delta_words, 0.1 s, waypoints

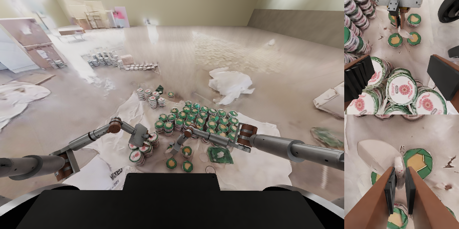R 9 827 330, -36 93 -1, 41 17 90, 11. L -175 693 341, 57 82 -5, -9 0 -100, 72. Base. Camera 964, 0 75 67, 100 -1 0

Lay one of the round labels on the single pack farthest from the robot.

R left 22 down 42 away 18 cw 3 tipleft 1 close 11 L right 0 ccw 1 close 1 B500500500
